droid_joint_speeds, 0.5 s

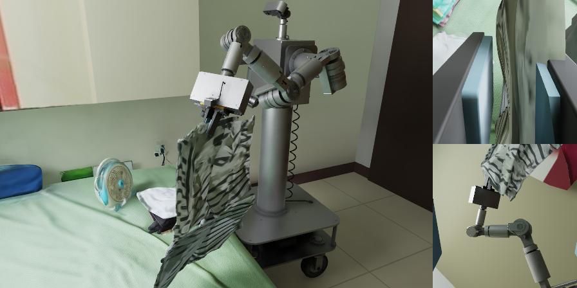R joints 88 -71 63 74 -47 54 21, 290 -199 433, 38 92 5, -76 34 -55, 55. L joints -157 -69 106 -68 -9 103 -39, 593 634 666, 46 29 -84, 63 -77 8, 11. Camera 855 1408 923, -33 -88 -34, -94 35 0

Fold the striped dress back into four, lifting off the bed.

[0.00, 0.00, 0.00, 0.00, 0.00, 0.00, 0.00, 0.33, -0.02, 0.23, -0.07, -0.07, -0.45, 0.00, 0.76, 1.00]
